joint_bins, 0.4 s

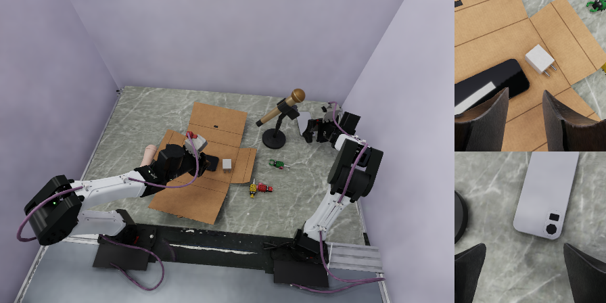R joints -20 115 71 1 -35 -22, 493 -389 69, 77 34 -54, 35 -93 -8, 87. L joints -44 70 29 15 -3 -7, 272 57 129, 71 -59 -39, -61 -79 8, 36. Camera -173 -46 924, 53 2 -85, 8 -100 2

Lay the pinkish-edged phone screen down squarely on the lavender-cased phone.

139 138 134 137 155 144 255 128 128 128 128 128 128 103
